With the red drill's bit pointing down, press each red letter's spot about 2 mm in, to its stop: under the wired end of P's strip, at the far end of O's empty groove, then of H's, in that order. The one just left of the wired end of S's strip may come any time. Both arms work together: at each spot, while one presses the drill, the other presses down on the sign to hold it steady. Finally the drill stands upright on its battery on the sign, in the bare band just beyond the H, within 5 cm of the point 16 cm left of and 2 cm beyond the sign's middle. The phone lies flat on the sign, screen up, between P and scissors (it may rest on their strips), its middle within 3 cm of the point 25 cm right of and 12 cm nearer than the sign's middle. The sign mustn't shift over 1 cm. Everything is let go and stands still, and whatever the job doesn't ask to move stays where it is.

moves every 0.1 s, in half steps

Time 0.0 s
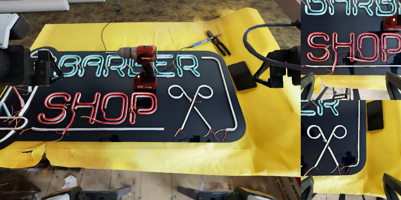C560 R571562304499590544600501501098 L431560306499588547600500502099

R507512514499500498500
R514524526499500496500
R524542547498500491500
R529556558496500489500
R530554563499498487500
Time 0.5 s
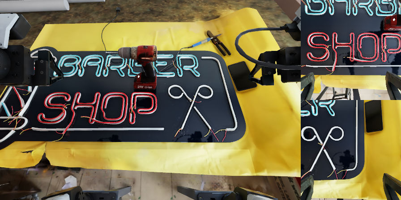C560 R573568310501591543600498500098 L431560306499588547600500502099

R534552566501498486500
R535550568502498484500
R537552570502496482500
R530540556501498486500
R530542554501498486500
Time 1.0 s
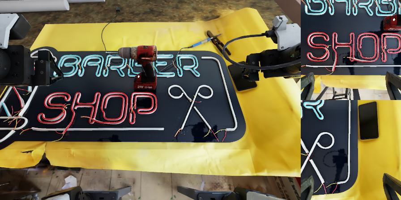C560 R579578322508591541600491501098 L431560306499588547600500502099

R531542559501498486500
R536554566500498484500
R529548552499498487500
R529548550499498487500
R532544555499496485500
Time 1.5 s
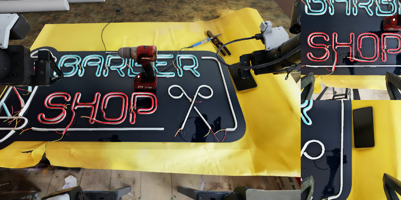C560 R584587332514590541599484501098 L431560306499588547600500502099

R536552564500496484500
R529544552499498487500
R530538554501498486495
R533534559504498484495
R537542570502498484500
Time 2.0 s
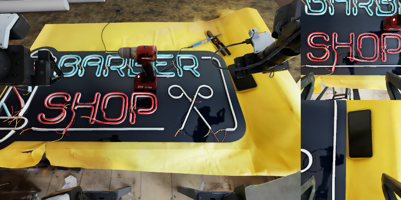C560 R589598341520590539597477502094 L431560306499588547600500502099

R531532559503498486500
R531530561503498486500
R533528561504498484500
R538536575504498482500
R530532556501498486500
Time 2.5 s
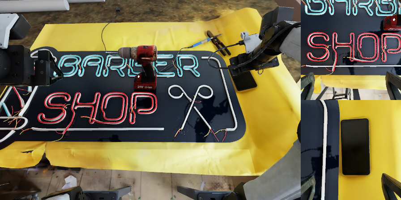C560 R595607353526589538595470503094 L431560306499588547600500502099

R532538549501498488500
R531534544501498488500
R532532549503498488500
R528528537502498490500
R527526525502500492500
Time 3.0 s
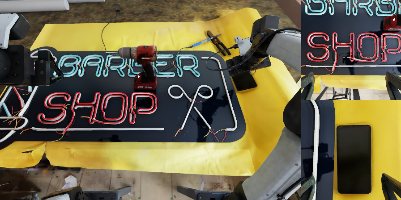C560 R598615359530588538594466505094 L431560306499588547600500502099

R526522519502500492500
R525522516503500495500
R522524513
R520526509
R515522506
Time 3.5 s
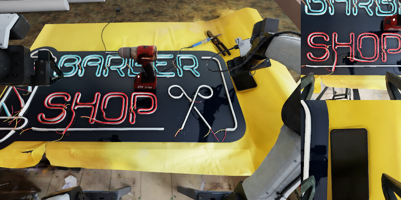C560 R602618362532586540593464503094 L431560306499588547600500502099

R512526501
R510530500
R511534498
R511536496
R508534494494500499500
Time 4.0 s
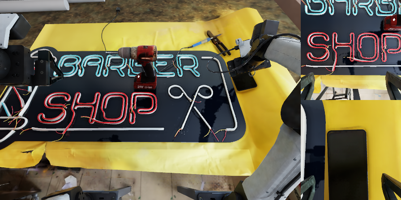C560 R603619363532585541593463503094 L431560306499588547600500502099

R506528493494498499500
R503522495
R503520495
R503520495
R503520495
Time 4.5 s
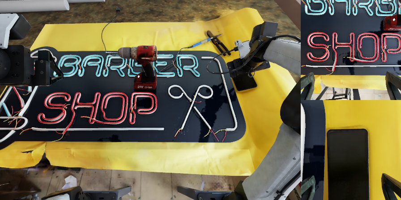C560 R603621363532586540593463504094 L431560306499588547600500502099

R504516493
R503508495
hold
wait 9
R506502501
R510504500502502499500
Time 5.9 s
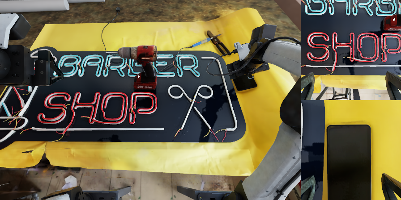C560 R604623362533586539593463505094 L431560306499588547600500502099

R518514500
R523526497503502497500
R519536496
R513542497
R506532501
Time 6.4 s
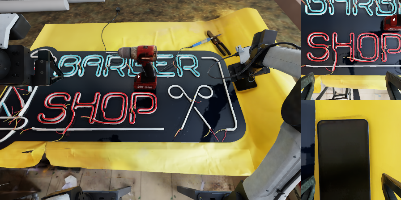C560 R607626361534585540592462503094 L431560306499588547600500502099

R501524502
R501520504
R500518502
R500524500
R500528498
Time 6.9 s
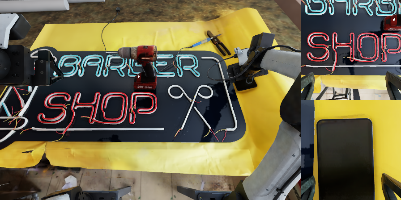C560 R607629362535584541592461503094 L431560306499588547600500502099

R500524498
R503528495
R504532493
R504534491494500501500
R502534490494500501500
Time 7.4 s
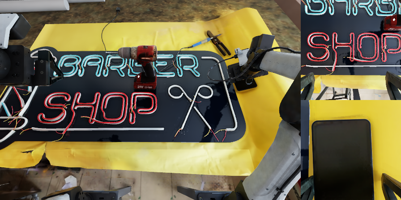C560 R609630363536584542592460502094 L431560306499588547600500502099

R498528491493500503500
R496526491493500503500
R496528489493500503500
R496528489493500503500
R496526489493500503500
R496526489493500503500
R496526489493500503500
R496526489493500503500
R495518488493500503494
R495510488493500503494
R495510488493500503488
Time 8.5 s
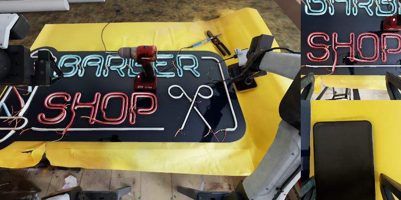C560 R608631363535584543592461502087 L431560306499588547600500502099

R499508487494500501488
R501506488494500501488
R505504487494502499488
R505504487494502499494
R505504487494502499494
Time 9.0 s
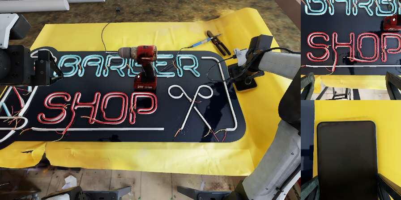C560 R607631363534584543592461503080 L431560306499588547600500502099

R503498486494502499494
R503494488494502499504
R499478487494502499500
R496464489
R488444491
R480424491
R477414494
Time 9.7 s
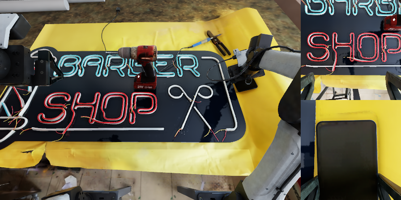C560 R607631362534586539592462504080 L431560306499588547600500502099

R480404499
R482408506509502498500
R484410515513500499500
R484412523517498498500
R486414525519498498500
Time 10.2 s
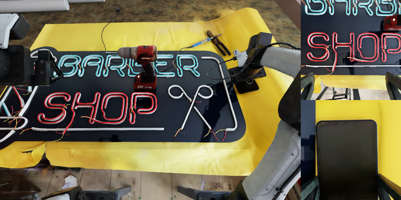C560 R606630358535588531592462505080 L431560306499588547600500502099

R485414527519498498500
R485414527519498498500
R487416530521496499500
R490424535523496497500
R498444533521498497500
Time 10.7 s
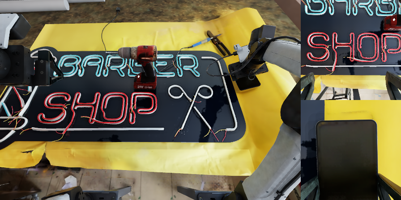C560 R603622359534587535592462505080 L431560306499588547600500502099

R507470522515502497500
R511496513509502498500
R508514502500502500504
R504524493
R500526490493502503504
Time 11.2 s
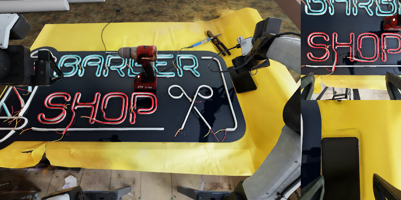C560 R604616363535583542592460502069 L431560306499588547600500502099

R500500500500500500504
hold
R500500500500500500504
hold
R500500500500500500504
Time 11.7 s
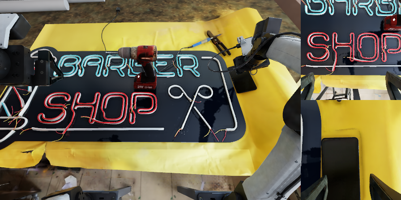C560 R604616363535583543592460502060 L431560306499588547600500502099

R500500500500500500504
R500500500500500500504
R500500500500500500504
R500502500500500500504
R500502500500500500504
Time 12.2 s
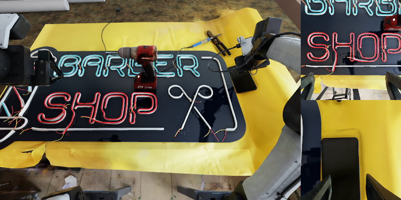C560 R604616363535583543592460502049 L431560306499588547600500502099

R500502498500500500504
R500502498498500500504
R499502498498500500504
R499502498498500500504
R500502498498500500504
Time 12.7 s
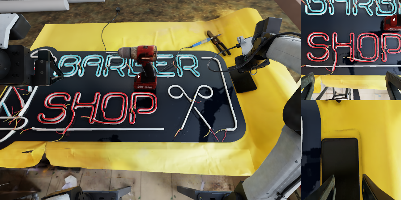C560 R604616363536583543592460502040 L431560306499588547600500502099

R500502498498500500504
R500502498498500500504
R500502498498500500504
R500502498498500500504
R500502498498500500504
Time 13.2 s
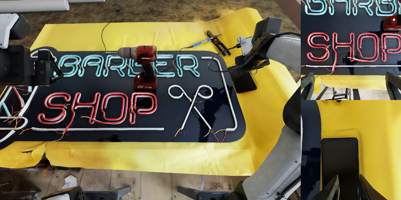C560 R604616363536583543592460502028 L431560306499588547600500502099

R500502498500500500504
R500500498500500500504
R500500500500500500504
R500500500500500500504
R500500500500500500504
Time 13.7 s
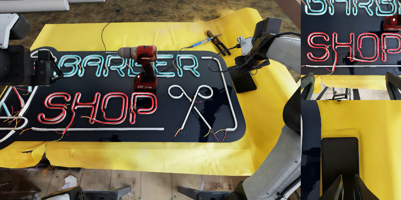C560 R604616363536583542592460502018 L431560306499588547600500502099

R500500500500500500504
R500500500500500500504
R500500500500500500504
R500500500500500500504
R500500500500500500504
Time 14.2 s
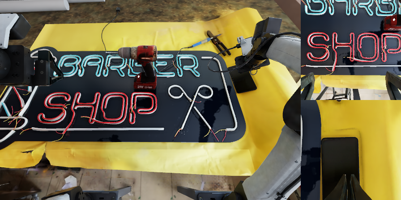C560 R604616363536583542592460502007 L431560306499588547600500502099

R500500500500500500504
R500500500500500500504
R500500500500500500504
R500500500500500500504
R500500500500500500504
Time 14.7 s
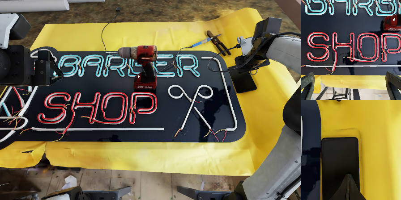C560 R604616363536583542592460502000 L431560306499588547600500502099

hold
R501508471494502501500
R503524408479510501500
R499540346465516502500
R501532338465518502500
R506508395478514499500
R507496452492508498500
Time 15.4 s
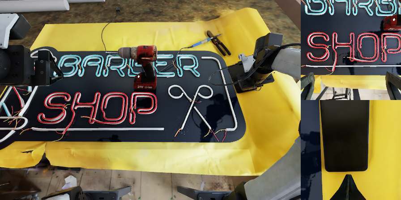C560 R604622341537589525592461503000 L431560306499588547600500502099

R502498482
R499500485
R501500488
R501498488
R500498490
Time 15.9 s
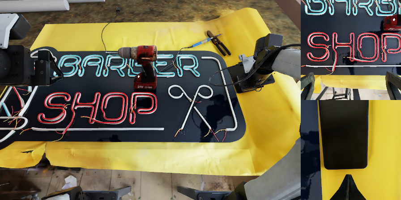C560 R604622340538589524592461502000 L431560306499588547600500502099

R502498492
R501498496
hold
hold
R500504498498500500522
R503504497500500500522
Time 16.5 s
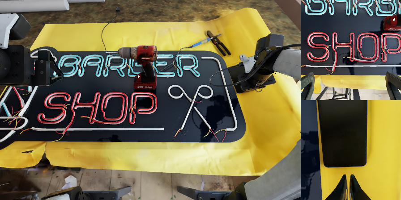C560 R604621339538589524592461502007 L431560306499588547600500502099

R505508495500500500537
R505510495500500500523
R506508499502500500535
R508506502504498499523
R507508504504498499535
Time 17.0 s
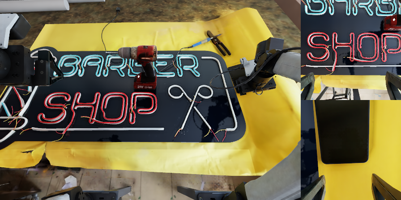C560 R605624337538590521592461501066 L431560306499588547600500502099

R507508504504498499523
R509510506504496499516
R511514505504496499505
R513518505504494499500
R513520507504494499500
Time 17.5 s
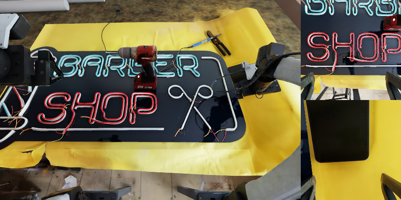C560 R607626334538590521592461499092 L431560306499588547600500502099

R509520512504494499500
R505516515504494501500
R503518515502492500500
R504524511500492502500
R504530509500494502500
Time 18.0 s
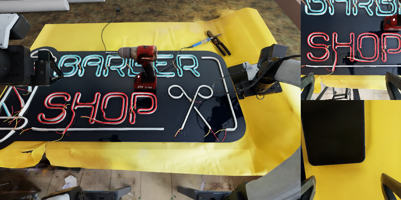C560 R609627335540589523591460499092 L431560306499588547600500502099

R502534509500494502500
R502536509497494503500
R498534508497492503500
R498532508497492503500
R496530509497494503500
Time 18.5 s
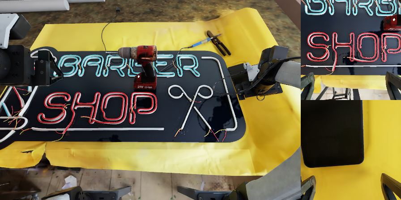C560 R610628335540589524591459498092 L431560306499588547600500502099

R496528507497494503500
R496528507497494503500
R496528507497494503500
R495526505495494503500
R497516503
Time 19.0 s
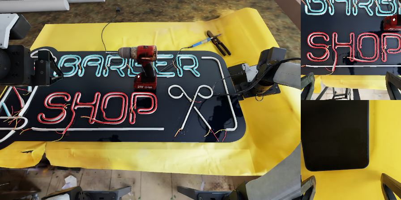C560 R610630336538589524592460500092 L431560306499588547600500502099

R498512501
R498512501
R498510500
R500510498
R500510498
R500510498
R499508498
R497508497
R494506499
R490502498
R490502500
R490500498
R489500502
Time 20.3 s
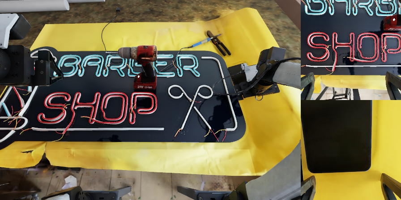C560 R609630337538589525592461502092 L431560306499588547600500502099

R487500503
R488500505
R488502509
R489502512
R489502514
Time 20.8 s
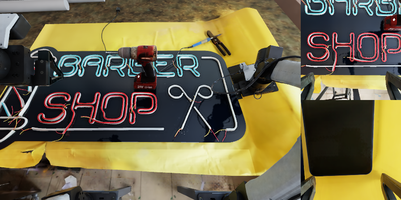C560 R609630338538589524592460503092 L431560306499588547600500502099

R489502510
R490502508
R490502506
R490502506
R490502506
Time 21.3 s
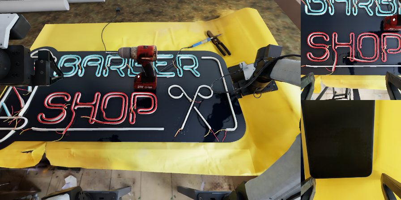C560 R609630339538589523592460503092 L431560306499588547600500502099

R490502506
R490502506
R490502506
R490502506
R490502506
R488502505
R486502505
R485500505
R481500504
R480498506
R478498507
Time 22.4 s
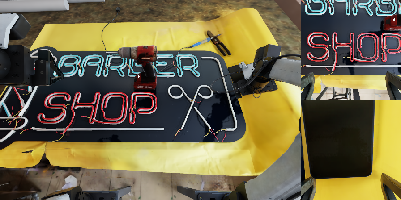C560 R609630339539589523591459502093 L431560306499588547600500502099

R481498510
R482498514
R483500519
R483500519
R486500515
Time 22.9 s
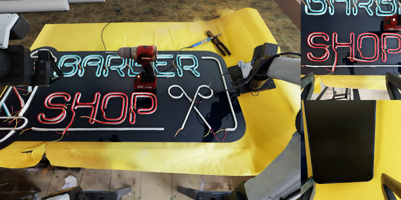C560 R608630341540589523591459502093 L431560306499588547600500502099

R487500513
R488500509
R486500507
R486500505
R486500505
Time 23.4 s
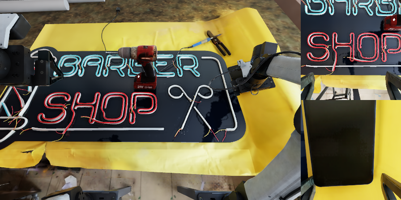C560 R608630342540589523591459502093 L431560306499588547600500502099

R487500503
R487500503
R487500503
R487500503
R487500503
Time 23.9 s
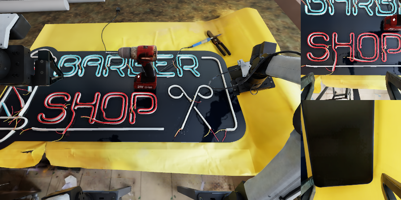C560 R608630342540589522591459500093 L431560306499588547600500502099

R489500504
R489500504
R489500504
R489500504
R491498504
R495498503
R499496504
R503496503
R509494504
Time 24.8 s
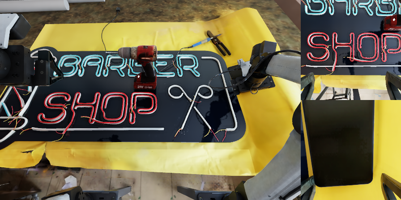C560 R608630342540589522591459500093 L431560306499588547600500502099

R514492503
R518490504
R522490501
R529490501
R533488500
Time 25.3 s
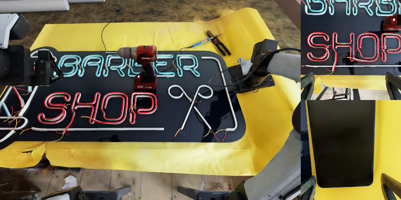C560 R607629344536590523593463502093 L431560306499588547600500502099

R538488497
R547486493500504492500
R547484491500504490500
R547484491499504487500
R549484491499506485500
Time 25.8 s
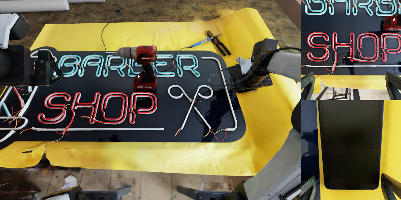C560 R605630345532592524594466503093 L431560306499588547600500502099

R550484489499506485500
R550484489499506485500
R547484491499506487500
R538484495501504488500
R523486499502502490500
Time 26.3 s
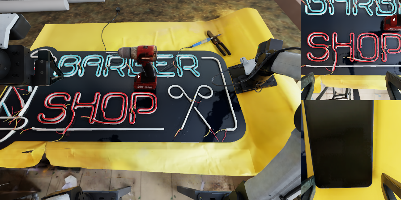C560 R609629343534591523593464503093 L431560306499588547600500502099

R518488500502502492500
R516490500502504492500
R516490500502504492500
R518490500502504492500
R520488501502504492500
R527488500502504492500
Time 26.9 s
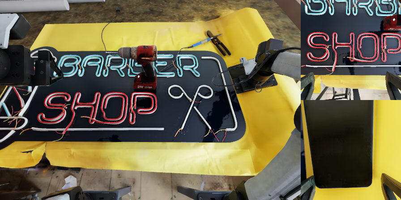C560 R610629343536591523593463504093 L431560306499588547600500502099

R533486500501504494500
R529490501
R526492502
R516498502
R516500502
